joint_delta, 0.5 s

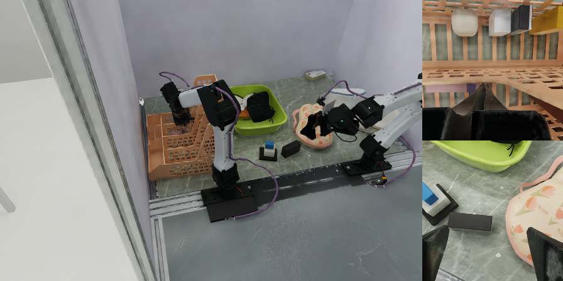R joints 90 55 36 -27 58 41, 133 -78 160, 85 36 -38, 39 -92 1, 89. L joints 24 94 60 -22 24 16, 369 402 84, 64 -17 -75, -5 -98 17, 0. Camera -667 522 923, 72 -17 -67, -23 -97 -1

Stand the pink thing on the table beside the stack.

R500500500500500500501 L534510498515466555550
